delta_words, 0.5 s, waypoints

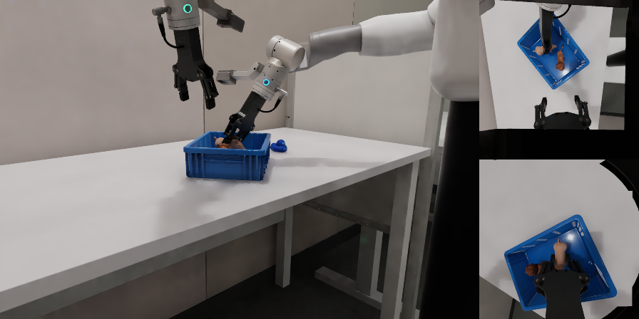R -22 163 887, -51 86 -1, 47 29 83, 29. L -84 46 720, 9 95 31, 73 15 -67, 72. Camera 219, 0 23 97, 100 -1 0

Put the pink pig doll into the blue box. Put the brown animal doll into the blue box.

R down 10 near 2 tipaway 0 close 29 L right 2 cw 1 open 1
